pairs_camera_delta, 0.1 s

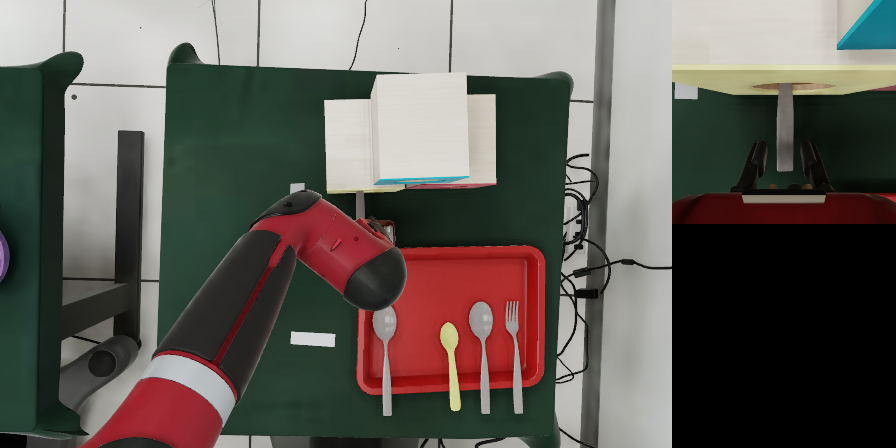R 44 -3 1001, -2 -29 96, 100 -2 1, 30. Camera 1050, 1 2 -100

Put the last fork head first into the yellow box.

position x=+0 y=+0 z=+0 grip=+2
